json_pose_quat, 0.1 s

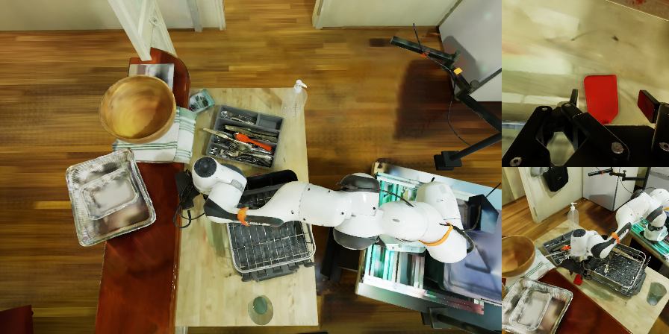R 805 70 77, 13 8 -99, 51 -86 0, 71. Camera 565 249 1239, 7 -28 -96, -97 -26 0
{"arm": {"position": [0.805, 0.070, 0.077], "rotation": [0.020, -0.962, -0.263, -0.072], "gripper": 0.071}}

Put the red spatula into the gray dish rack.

{"arm": {"position": [0.808, 0.071, 0.059], "rotation": [0.017, -0.958, -0.277, -0.069], "gripper": 0.070}}
